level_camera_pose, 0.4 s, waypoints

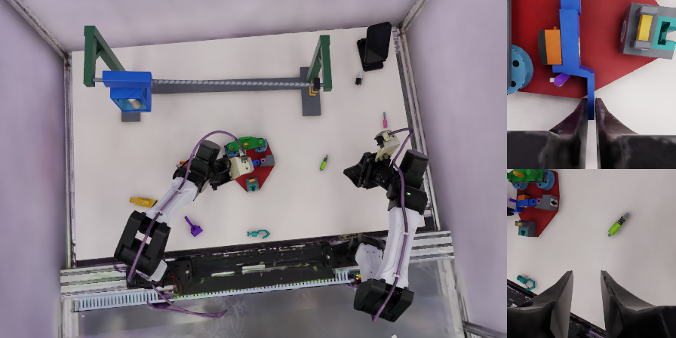R 288 1208 230, -55 61 57, 83 49 27, 29. L -68 1359 239, 59 79 18, 28 0 -96, 6. Camera 1391, 1 98 19, 100 -1 0
R572802307445561557583549527029 L483840310559579518528500404006

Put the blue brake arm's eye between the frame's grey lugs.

L484839310556581517529500404000
